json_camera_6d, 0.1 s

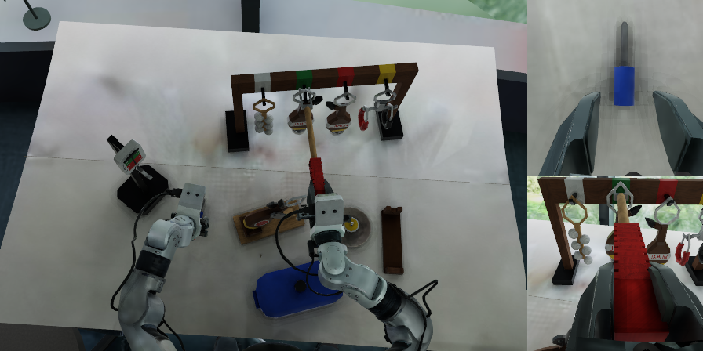R 107 19 946, -9 -85 52, 100 -9 3, 22. L -158 105 1143, 10 -7 99, 98 21 -8, 38. Camera 1132, 1 -37 -93
{"right": {"position": [0.107, 0.019, 0.946], "rotation": [-0.019, -0.523, -0.852, 0.996, -0.087, 0.031], "gripper": 0.022}, "left": {"position": [-0.158, 0.105, 1.143], "rotation": [0.199, -0.976, -0.087, 0.975, 0.206, -0.079], "gripper": 0.038}}

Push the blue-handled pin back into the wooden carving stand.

{"right": {"position": [0.108, 0.020, 0.950], "rotation": [-0.014, -0.527, -0.850, 0.997, -0.077, 0.032], "gripper": 0.000}, "left": {"position": [-0.159, 0.103, 1.162], "rotation": [0.212, -0.973, -0.094, 0.973, 0.219, -0.071], "gripper": 0.037}}
